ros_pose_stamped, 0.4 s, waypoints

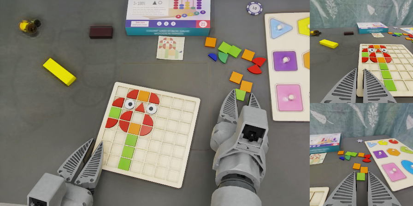R 529 -95 34, 80 -16 -58, -19 -98 0, 31. L 393 236 21, 81 -13 -58, -16 -99 0, 17. Camera 338 35 623, 27 11 -96, 9 -99 -9
right_pose: {position: {x: 0.5292, y: -0.0953, z: 0.0342}, orientation: {x: 0.884, y: -0.084, z: 0.458, w: 0.046}}
right_gripper: {position: 0.0312}
left_pose: {position: {x: 0.3927, y: 0.2361, z: 0.0206}, orientation: {x: 0.885, y: -0.073, z: 0.458, w: 0.037}}
left_gripper: {position: 0.0167}

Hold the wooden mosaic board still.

right_pose: {position: {x: 0.5292, y: -0.0953, z: 0.0342}, orientation: {x: 0.884, y: -0.084, z: 0.459, w: 0.046}}
right_gripper: {position: 0.0317}
left_pose: {position: {x: 0.3937, y: 0.2350, z: 0.0187}, orientation: {x: 0.885, y: -0.071, z: 0.459, w: 0.037}}
left_gripper: {position: 0.0173}
